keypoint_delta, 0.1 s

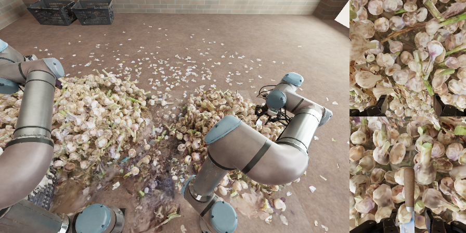R 533 727 554, 0 100 -1, -83 0 56, 45. L -643 544 638, -4 92 40, -99 -10 12, 74. Camera 964, 1 78 63, 100 -1 0

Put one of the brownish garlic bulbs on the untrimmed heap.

R500500500496500502504500497 L614480481506509482498503486
